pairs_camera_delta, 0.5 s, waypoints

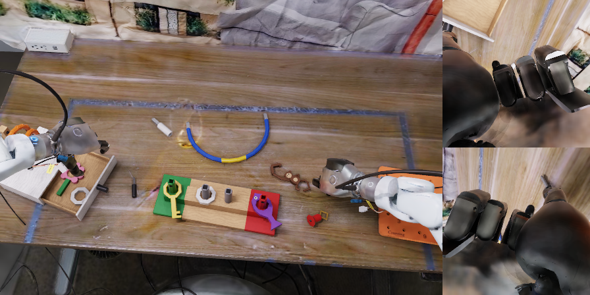R 305 96 1169, 23 7 97, 88 40 -24, 27, tips -1 -143 243, -1 -180 244, 9 -146 145, 33 -145 138, 48 -147 128. L -337 34 1105, -18 35 92, 59 -70 39, 65, tips -44 133 234, -44 210 234, -13 155 133, 7 158 128, 24 168 121. Camera 1105, 0 -52 -86

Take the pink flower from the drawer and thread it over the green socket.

R: position x=+0 y=+0 z=+0 rotation rx=+0.1 ry=+0.1 rz=+0.0 grip=+2 thumb thumb_x=+0 thumb_y=+0 thumb_z=+0 index index_x=+0 index_y=+0 index_z=+0 | L: position x=-69 y=+27 z=+87 rotation rx=-0.9 ry=-8.5 rz=-11.6 grip=+3 thumb thumb_x=+0 thumb_y=+1 thumb_z=+0 index index_x=+0 index_y=+0 index_z=+0 middle middle_x=+0 middle_y=+0 middle_z=+0
